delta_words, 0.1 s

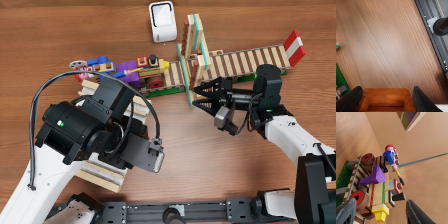R 83 702 277, -99 10 12, -5 -92 40, 45. L -57 628 122, 42 91 0, -33 15 -93, 46. Camera 910, 1 95 31, 100 -1 0

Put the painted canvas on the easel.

R left 7 down 30 near 22 tipaway 8 ccw 6 tipleft 1 close 1 L right 4 down 25 near 19 tipnear 5 cw 6 tipleft 2 close 45
